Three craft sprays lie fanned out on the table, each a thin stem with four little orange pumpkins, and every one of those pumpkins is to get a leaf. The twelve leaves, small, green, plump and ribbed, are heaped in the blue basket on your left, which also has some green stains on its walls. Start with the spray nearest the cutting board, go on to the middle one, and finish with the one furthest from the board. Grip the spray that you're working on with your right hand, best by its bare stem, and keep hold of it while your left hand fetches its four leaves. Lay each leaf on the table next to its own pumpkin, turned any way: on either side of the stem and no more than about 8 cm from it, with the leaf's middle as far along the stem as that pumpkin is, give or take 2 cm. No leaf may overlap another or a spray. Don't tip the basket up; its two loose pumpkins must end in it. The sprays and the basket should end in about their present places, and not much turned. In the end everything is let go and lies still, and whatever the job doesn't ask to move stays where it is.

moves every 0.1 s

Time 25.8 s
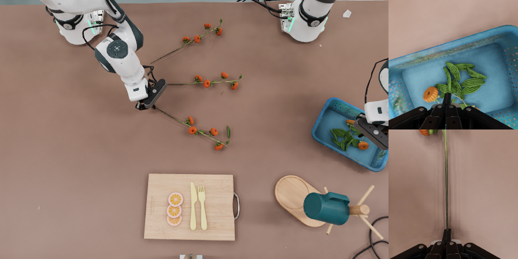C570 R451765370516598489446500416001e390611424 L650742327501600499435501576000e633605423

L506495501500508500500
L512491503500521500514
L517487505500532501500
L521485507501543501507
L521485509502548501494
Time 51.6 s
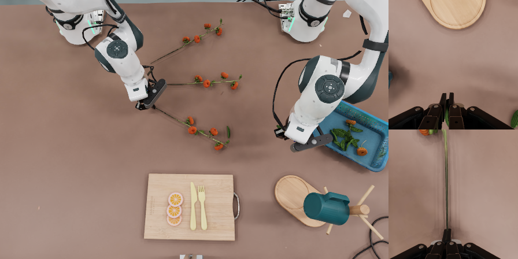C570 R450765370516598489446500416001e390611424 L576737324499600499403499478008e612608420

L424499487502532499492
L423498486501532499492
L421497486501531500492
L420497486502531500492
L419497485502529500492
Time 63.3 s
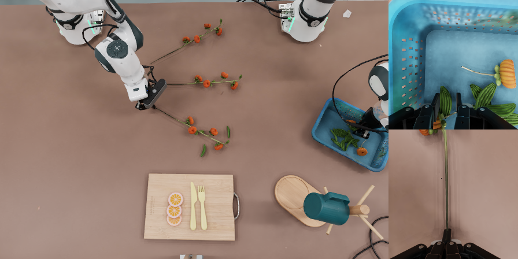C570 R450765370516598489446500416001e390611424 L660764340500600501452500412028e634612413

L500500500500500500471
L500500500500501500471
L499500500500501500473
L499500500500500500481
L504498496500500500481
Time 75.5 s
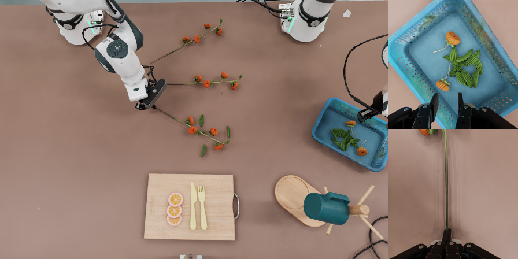C570 R450765370516598489446500416001e390611424 L651734341502600500407502464032e630599436

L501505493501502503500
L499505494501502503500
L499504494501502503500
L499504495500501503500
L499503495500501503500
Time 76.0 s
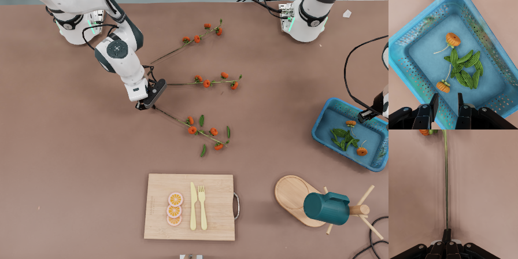C570 R450765370516598489446500416001e390611424 L652734340502600500407502464032e630599436

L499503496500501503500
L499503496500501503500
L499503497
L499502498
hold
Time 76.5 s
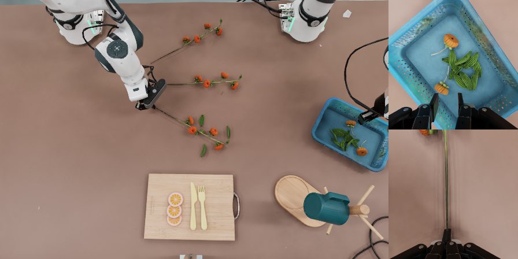C570 R450765370516598489446500416001e390611424 L652735339500600500406500465032e631600434

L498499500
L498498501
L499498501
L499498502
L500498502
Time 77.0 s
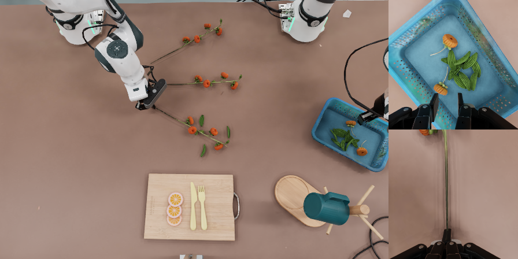C570 R450765370516598489446500416001e390611424 L651735339499600500406500465032e631600433

L500498502
L500498501
L500498501
L502501495
L504505488
L509514472
L513524457
L515538452
L515549452
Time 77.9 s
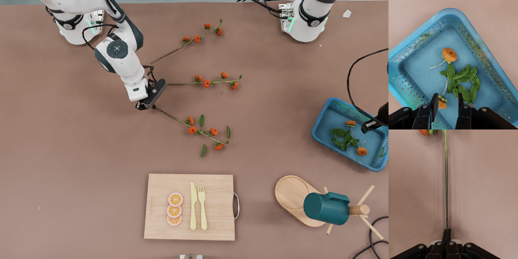C570 R450765370516598489446500416001e390611424 L654738330499600499407499464032e632604426

L511557465
L507560475
L504554484
L503546490
L502534492
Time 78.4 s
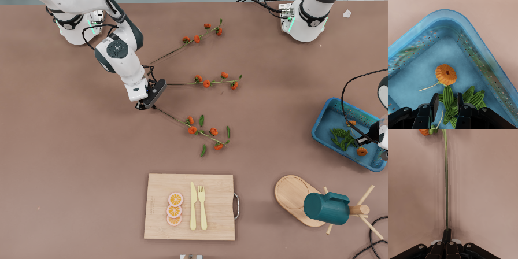C570 R450765370516598489446500416001e390611424 L656756324499600501407500464032e635614411

L502526493
L502519494
L502516494
L502513495
L502512495
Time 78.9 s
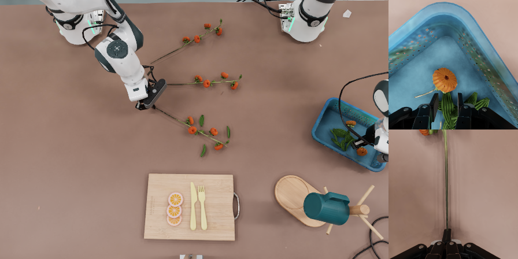C570 R450765370516598489446500416001e390611424 L656762324499600501407500464032e636617408

L502510495
L501509495
L501508495
L501507495
L501507495
L501507495
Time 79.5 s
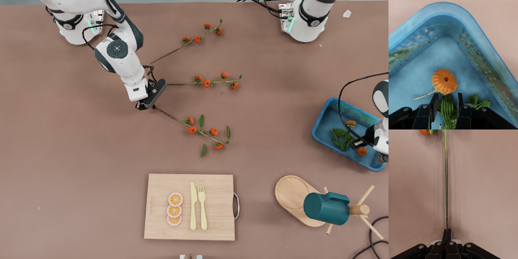C570 R450765370516598489446500416001e390611424 L656763323499600501407499464032e636617407

L501507496
L501505497
L501503498
L500502499
hold
hold
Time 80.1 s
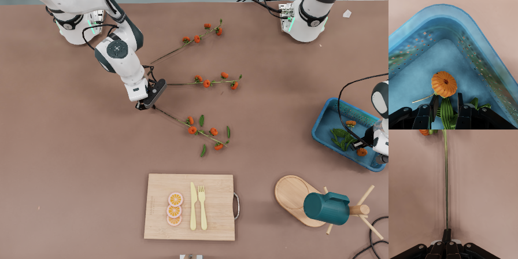C570 R450765370516598489446500416001e390611424 L656764323499600500406499465032e636618407

L500501500500500500468
L500501500500500500468
L500501500501500500470
L500500500501500500484
L505497496501499500484
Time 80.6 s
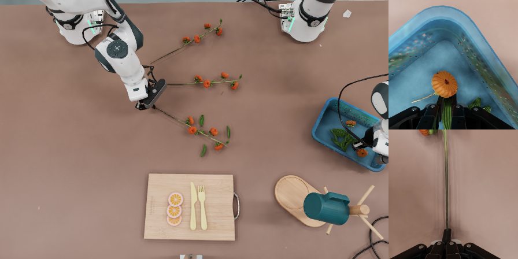C570 R450765370516598489446500416001e390611424 L657765322499600500406499465015e636619406

L511495492501499500485
L515486489
L518478488
L515459491
L510444496
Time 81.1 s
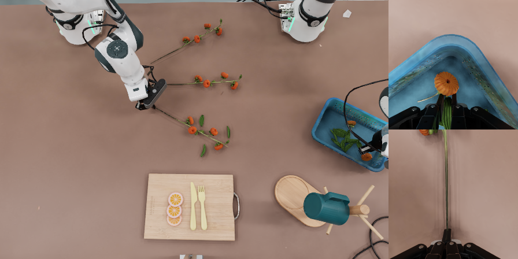C570 R450765370516598489446500416001e390611424 L661760317499600499407499464015e637619406

L505440501
L502440506
L501452510
L501465512
L501479513
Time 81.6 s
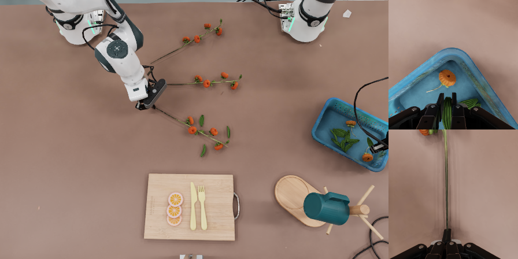C570 R450765370516598489446500416001e390611424 L661745314499600499407498464015e636614411

L501487513
L502490513
L502490513
L502490513
L502490513
L501490511
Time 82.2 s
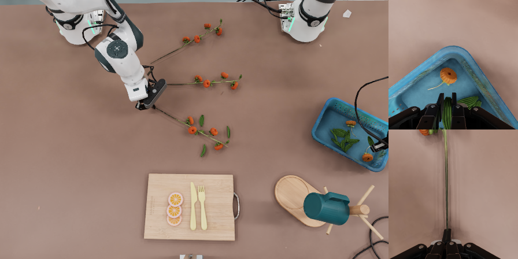C570 R450765370516598489446500416001e390611424 L662745315499600500407499464015e636613412

L501491509
L500493507
L500497504
hold
L501502499
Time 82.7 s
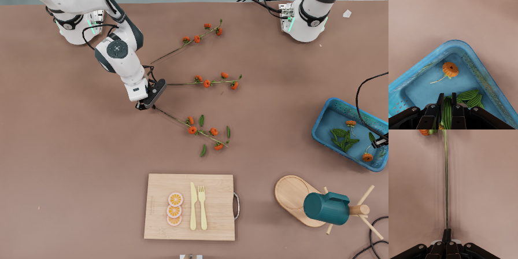C570 R450765370516598489446500416001e390611424 L661742318498600500407499464015e636611415

L501503498
L502502497
L502502497
L503502498
L502502497
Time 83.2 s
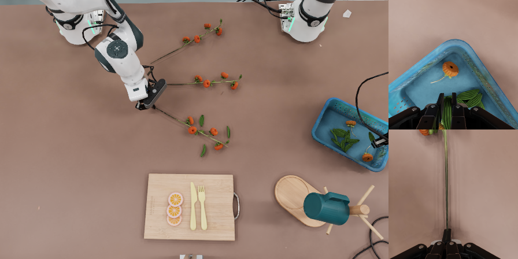C570 R450765370516598489446500416001e390611424 L661742318499600501407499464015e635611415

L502502497
L501502497
L501502497
L492502496
L484501495
L460499493499502500490
L439498492499504500490
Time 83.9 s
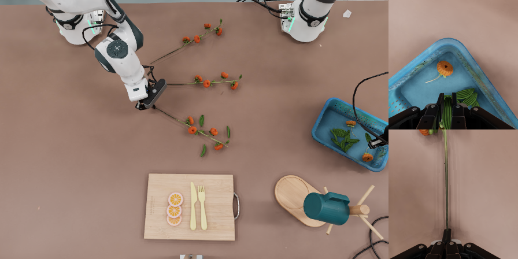C570 R450765370516598489446500416001e390611424 L656742317499600501406500466015e634611414

L420496492499506500490
L409495493499508500490
L406493495499510500490
L407492497499511500490
L410490499499512500490
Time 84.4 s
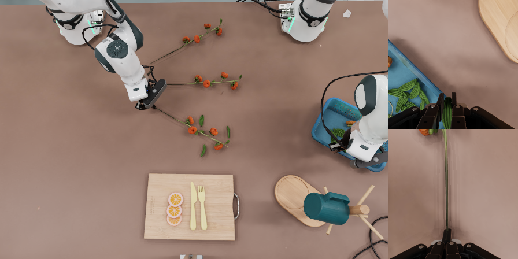C570 R450765370516598489446500416001e390611424 L621742314500600501402500479015e625611414

L412489499499513501490
L414489499500513501490
L414489498500514500490
L414491499501514500490
L412493499501515500490
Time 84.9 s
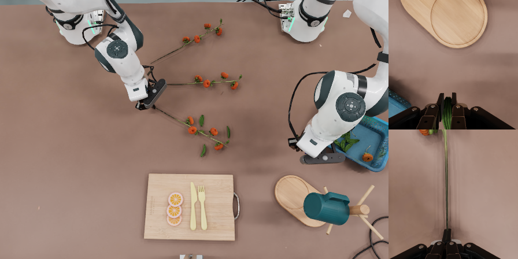C570 R450765370516598489446500416001e390611424 L587738314500600500400500498015e616612414

L411496500501515500490
L411497500501515500490
L411498501501515500490
L411497502501515500490
L410497503501515500490
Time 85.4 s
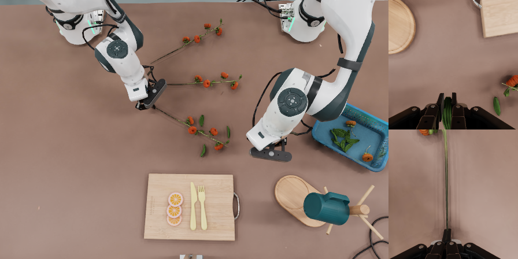C570 R450765370516598489446500416001e390611424 L553737317500600499402500520015e605616411

L410497504501515501490
L409497505502515501490
L409497507502514501490
L409497508501513500490
L408497509501513500490
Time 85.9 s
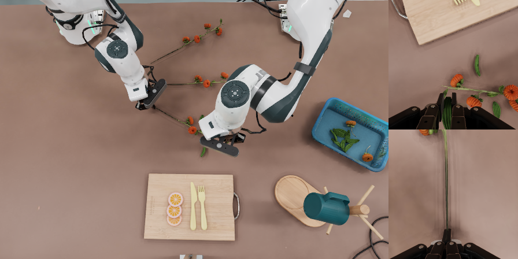C570 R450765370516598489446500416001e390611424 L519736323500600499408500540015e593625407

L407499511501512500490
L406501512502511501490
L413512509502509501490
L421523507502507502490
L437541503501504502490
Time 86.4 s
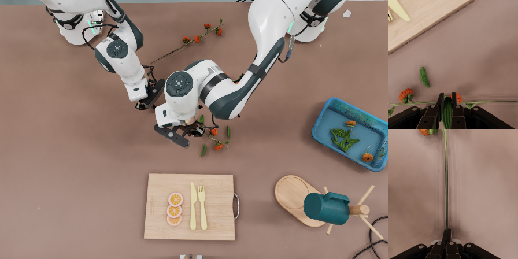C570 R450765370516598489446500416001e390611424 L490737330501600499415501553015e578640406

L451553500
L469557496
L482554493
L491541491
L494528490
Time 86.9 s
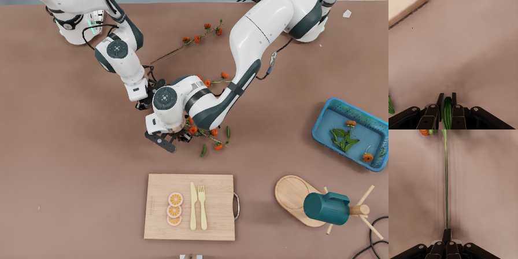C570 R450765370516598489446500416001e390611424 L479759332502600501416501555015e568661405

L495515491
L495508493
L495503494
L495501495
L495499495
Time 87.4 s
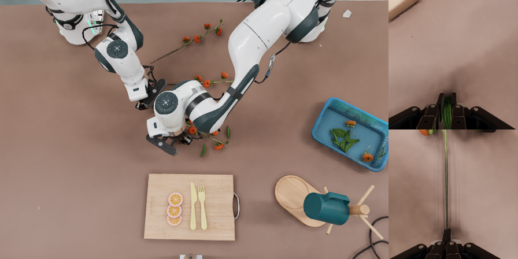C570 R450765370516598489446500416001e390611424 L479765331501600501416501554015e568666405

L495498495
L495498495
L496498495
L496498495
L497498496
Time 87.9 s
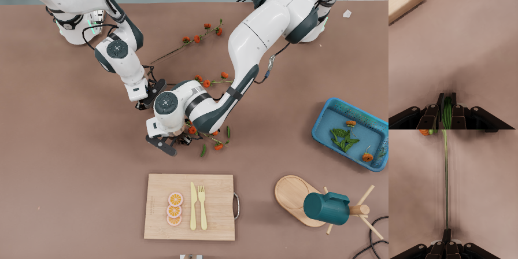C570 R450765370516598489446500416001e390611424 L478764331501600500416501554015e567667405

L498499497
hold
hold
hold
L499500502
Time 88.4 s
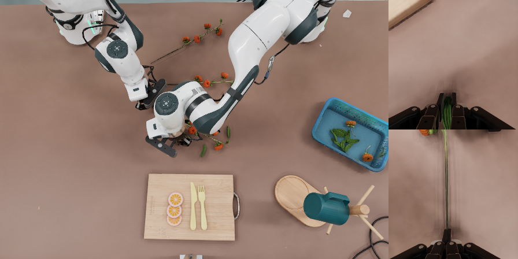C570 R450765370516598489446500416001e390611424 L477764329500600500415500553015e567668405

L499499502
L499499502
L499500502
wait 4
L501500500501500500514
L501499500501500500514
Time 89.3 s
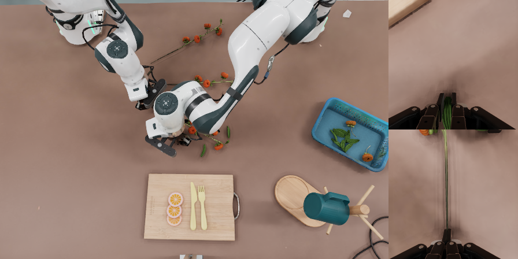C570 R450765370516598489446500416001e390611424 L477764330499600500415500553019e567668405

L501499500501500500514
L501499501501500500506
R500500500500500500514 L501491501
L500482501
R500500500500500500512 L503460501
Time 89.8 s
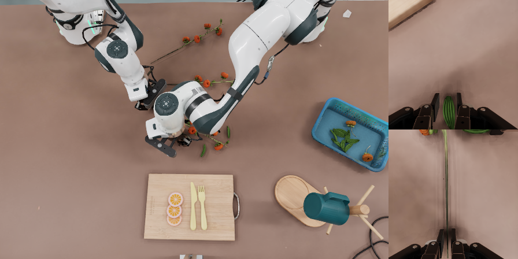C570 R450765370516598489446500416015e390611424 L477763329499600500415499553029e567668405

L506439502
R500491500500500500512 L519428503500502499500
R500482500500500500512 L533426505501505498500
R500468503500498500516 L557440509501508498500
R499456507501497500500 L577455512502510497500
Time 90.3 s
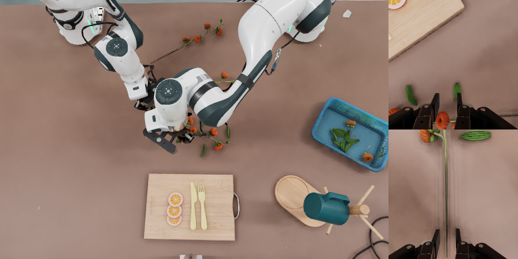C570 R452760369516598488446499416029e388609427 L482740326498600499418499558029e574651404

R499456522501489500500 L595475514502512497500
R497461534501482500500 L605488517502514498500
R495476548502475500500 L609497520501515499500
R495488556502470501500 L610500523501516499500
R495498557501470501500 L608500525501517499500
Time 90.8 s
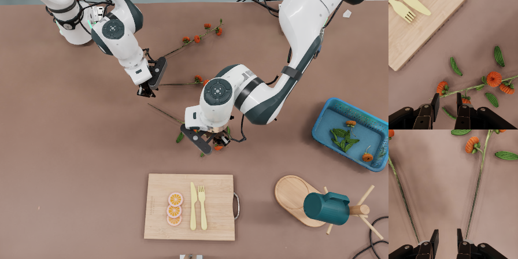C570 R454749381519598494471499404031e381602436 L515735323500600500432500573029e594627405

R496502554501471500500 L606499525501518500500
R496503544501478500500 L603498524501518500500
R496502533500484500500 L601497522500518500500
R496500521500490499500 L600497521500519501500
R497499513500494499500 L598497521500519501500
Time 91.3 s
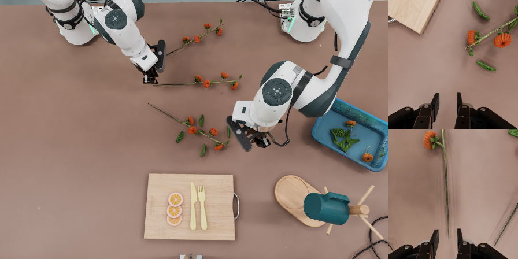C570 R454751396519598500496501400031e381600440 L551736324500600501455499589029e611614412

R497497506499497499500 L597497521500519501506
R497497502 L596497520499518501506
R497497501 L595497519499518501506
R497497501 L594497519499518501500
R497497501 L594497519499518500500
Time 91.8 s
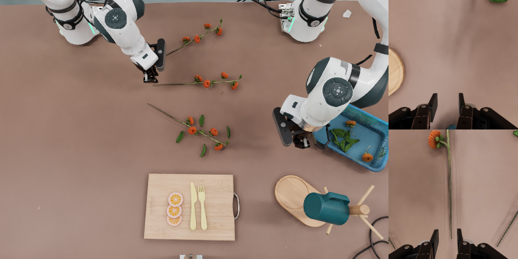C570 R454751397519598500498501400031e380600441 L583736324500600502479498598035e622608418

R497497501 L593497518499517500500
R498497500 L593497518499517501500
R498498500 L593497517499516501500
L595498516498515501500
L594498516498513500500
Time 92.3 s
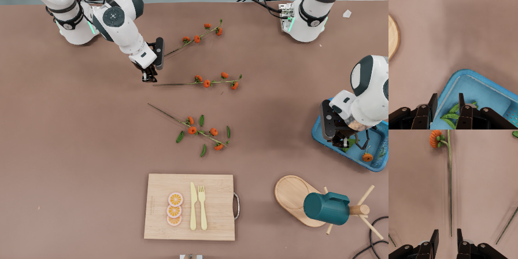C570 R453750397519598499498500400031e380600442 L622736324500600502507498600035e631605424

L590498516498512500500
L586498516499510500500
L573498515499507501500
L562497512499505501500
L544497509
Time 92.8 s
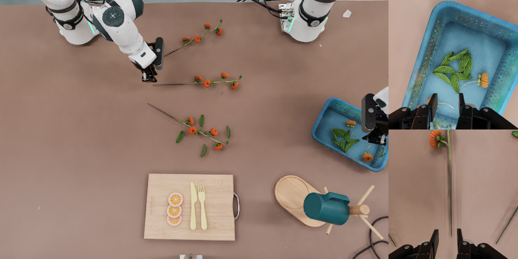C570 R453750397519598499498500400031e380599443 L652736326501600501522499598035e638605426

L530497507
L517499507
L509501507
L505502507
L503502508500498502500
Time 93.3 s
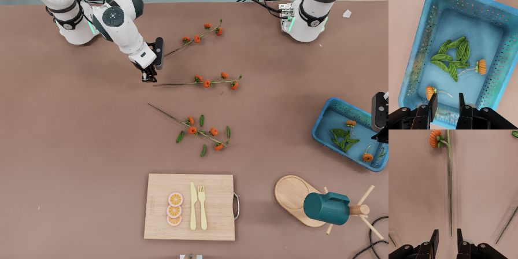C570 R453750397519598499498500400031e380599443 L658735326501600500524499597035e640605426

L503502507500498502500
L503502508500497502500
L503502508500497502500
L503502507
L502502507
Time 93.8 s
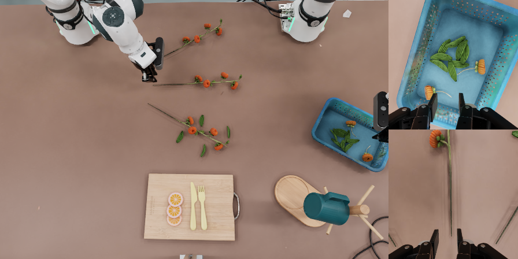C570 R453750397519598499498500400031e380599443 L659735327500600500523500597035e640605426

L500501506
L498500504
L498499502
L499498501
L499497500
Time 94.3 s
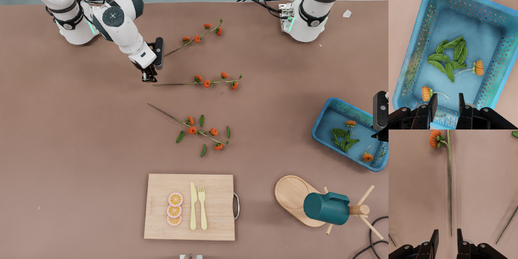C570 R453750397519598499498499400031e380599443 L659736328499600501522499598035e640605426

L499497500
L499497500
L500497501
L500498501
hold
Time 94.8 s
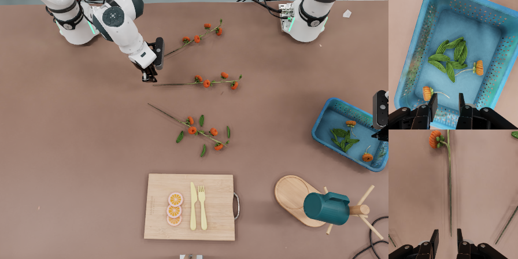C570 R453750397519598499498499400031e380600442 L659735328500600500522500598035e639604427

hold
hold
hold
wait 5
R501508499 L501508500500497500500
R502516498 L502515501500495500500
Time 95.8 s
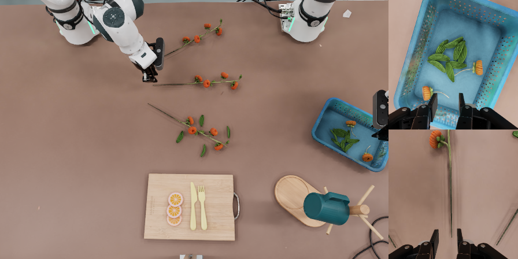C570 R454750397520598500498500400031e380600441 L659735328500600500521500598035e639604427

R504526497 L503531503500488500500
R506534497 L503546503501481500500
R508534498 L502557501501484500500
R508531499 L502564499501490500500
R508523500 L502558497501496499500
